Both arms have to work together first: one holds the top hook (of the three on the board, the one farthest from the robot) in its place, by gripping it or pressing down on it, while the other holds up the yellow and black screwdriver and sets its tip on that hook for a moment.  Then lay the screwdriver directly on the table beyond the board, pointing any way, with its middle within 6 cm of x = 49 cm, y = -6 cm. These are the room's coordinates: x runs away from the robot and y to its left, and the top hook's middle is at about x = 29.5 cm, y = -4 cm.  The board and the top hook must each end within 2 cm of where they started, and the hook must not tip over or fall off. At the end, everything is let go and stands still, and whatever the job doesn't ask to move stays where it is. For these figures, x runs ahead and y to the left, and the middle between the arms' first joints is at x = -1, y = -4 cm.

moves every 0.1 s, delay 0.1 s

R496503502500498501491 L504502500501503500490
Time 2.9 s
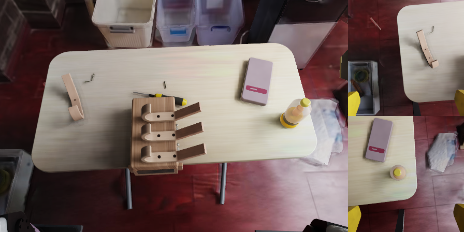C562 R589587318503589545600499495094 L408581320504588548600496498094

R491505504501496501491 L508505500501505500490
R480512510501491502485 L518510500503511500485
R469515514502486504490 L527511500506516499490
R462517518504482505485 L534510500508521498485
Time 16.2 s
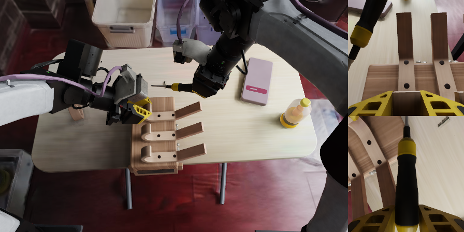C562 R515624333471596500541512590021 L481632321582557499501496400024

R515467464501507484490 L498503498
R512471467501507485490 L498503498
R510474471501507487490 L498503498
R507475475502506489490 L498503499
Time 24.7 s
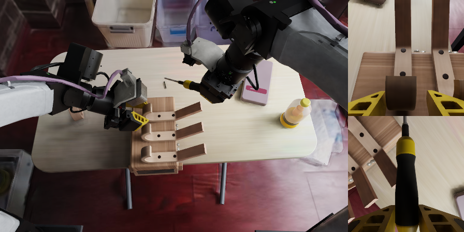C562 R520620333475595517559501581021 L479635320579562498505492400039

R484501547512499515490 L507489504504503495500
R484502553512499517490 L507489504504503495500
R487501546510500514490 L507488504504503495500
R486504545511499514490 L504485504504503495500
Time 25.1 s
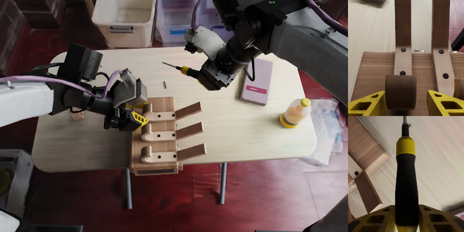C562 R519624344467591524560501580021 L479635320579562498505492400039

R484505545512498514490 L501483504504503495500
R484509550513499515490 L498479505504503494500
R487507542511499513490 L500478504505503494500
R489513537510499511490 L497471506506503493500
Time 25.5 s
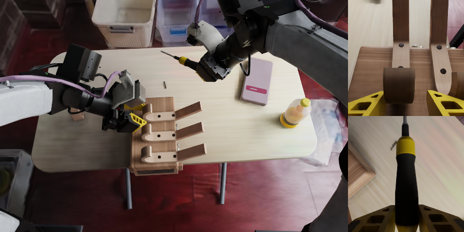C562 R518629354460587529561502579021 L477637319577563496505488401039

R488517532509498510490 L495463507508504492500
R487525533509498509490 L492458508509504492500
R489519528508498508490 L497459509509504491500
R490521526508498507490 L494453507509505491500
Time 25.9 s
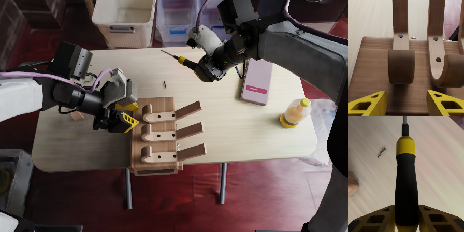C562 R517640359457585531562503579021 L472633319577564497506488401039

R490521525508498507490 L490448506508505491500
R490524525508498506490 L486443506508505491500
R491518521507498506490 L492450505508505490500
R492512518507498505490 L495456501507505491500
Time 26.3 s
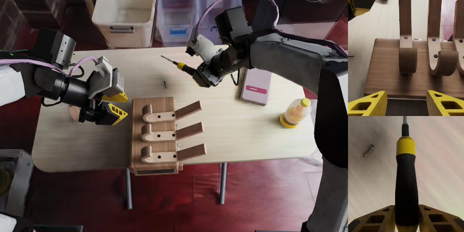C562 R517650362456584531561503579021 L466624320577564499506490401039

R492503517507498506490 L496461500506505491500
R492501517507498506490 L495459503507504491500
R493503515506498505490 L496458505508504491500
R493504513505498505490 L499460504509504491500
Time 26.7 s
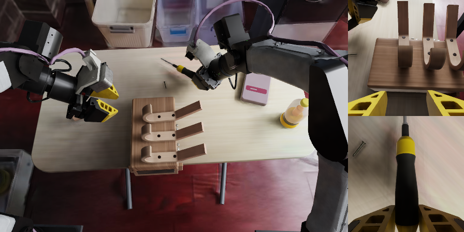C562 R516653363455583533561502579021 L462620319577564497506488401039

R493502512505498505490 L501463504508504491500
R493499512505499505490 L504468504508504491500
R493499511505499505490 L504468506509504491500
R494500511505499505490 L503468506509503491500
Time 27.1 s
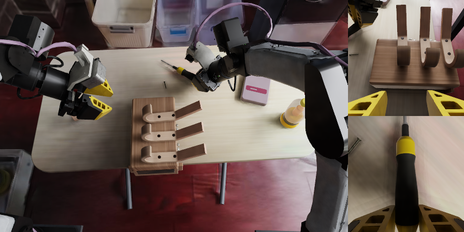C562 R516655363455583533561501579021 L461617318577563495504488401039

R494503511504499504490 L502466508509503491500
R494504511504499504490 L501466508509503491500
R494502510504499504490 L504468507509503491500
R495502509503499504490 L505472507508503491500
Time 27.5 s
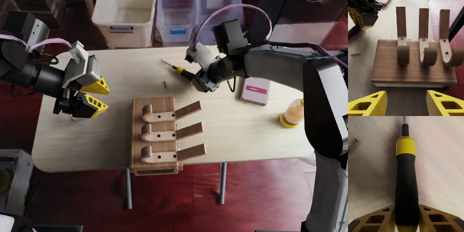C562 R516655364454582535561501579021 L459615319577563496504488401039

R495502508502499503490 L507475506508502492500
R495501507502499503490 L507475508508502492500
R496501507502499503490 L507475509509502491500
R496501507502499503490 L507475509509502491500
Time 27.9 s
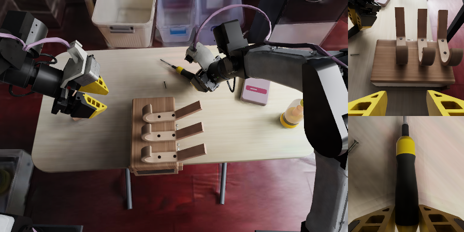C562 R516655364454582535561501579021 L459615318577563495504487401039

R496501507502499503490 L507475509509502491500
R496501507502499503490 L507475509509502491500
R496501507502499503490 L507475509509502491500
R496501506502499503490 L507477508508502492500
R497500505 L505482506507501494500
R499500503 L504490503504501496500
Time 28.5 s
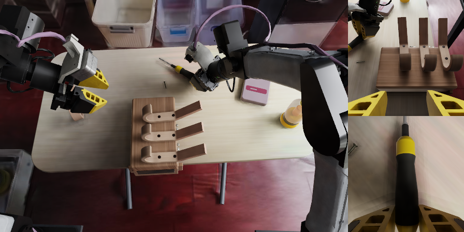C562 R515656366451580536560501580021 L460610320581559497502493400039

R499499502 L502495502503501498500
L502496502
L502497502
L502497502
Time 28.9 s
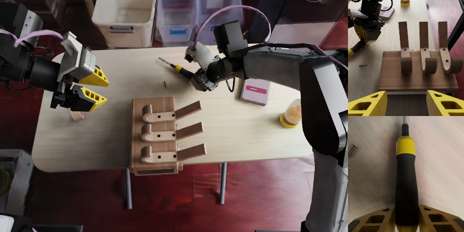C562 R515656366451580536560501580021 L460610320581559498501494400039

L502497502
L502497502
L502497502
L501497502
L501497501
L501498501
hold
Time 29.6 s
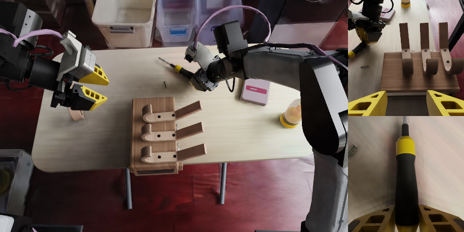C562 R515656366451579536560501580021 L460609320581558498501495400039

hold
R500499502500500500514
R500498502500500500513
R500497502501500500526
R500495502501500500515
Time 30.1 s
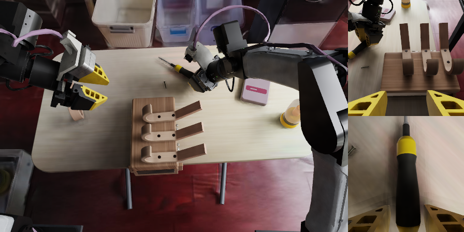C562 R514656366451580536560501580039 L461609320582558498501495400039

R499490505502500500513
R498485509504500501505
R495475516506500502500
R494466521508500502500
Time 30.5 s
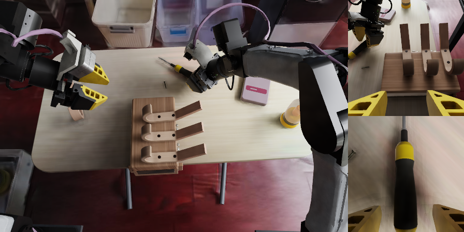C562 R514654368450578537560500580052 L461609320582558498501495400039

R493453522507500502500
R494444520505500501500
R496446514
R498452508
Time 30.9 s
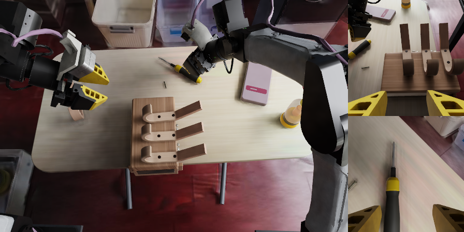C562 R511637377448573544560494580052 L461609320582558498501495400039

R500469501
R502483496496501499500
R503497494496501498500
R503503494496501499500
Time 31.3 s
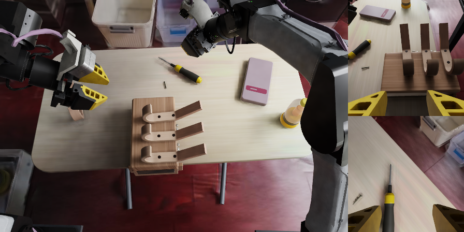C562 R510628379448573544560494580052 L461609320582558498501495400039

R502501496
R501499498
R501498499
R501498499
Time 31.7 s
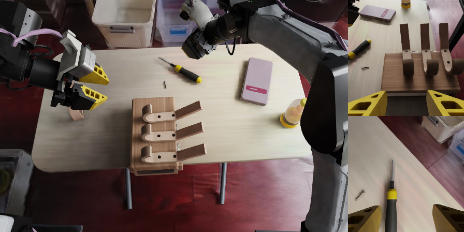C562 R510629378448574543560495580052 L461609320582558498501495400039

R501498499
R501498499
R501498499
R501498499
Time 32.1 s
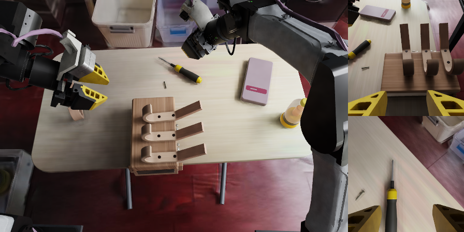C562 R510629378448574543560495580052 L461609320582558498501495400039

R501498499
R501497499
R501498499
R501497499
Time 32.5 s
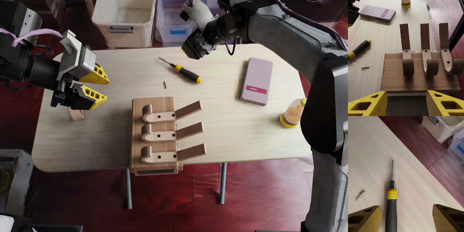C562 R510629378448574543560495580052 L461609320582558498501495400039

R501497500
R501498500
R501497500
R501497500
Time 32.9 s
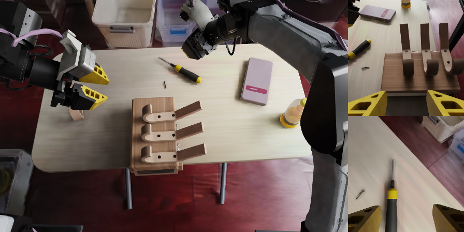C562 R510629378448574543560496580052 L461609320582558498501495400039

R501497500
R501497500
R501497500
R501497500
R501497500
done
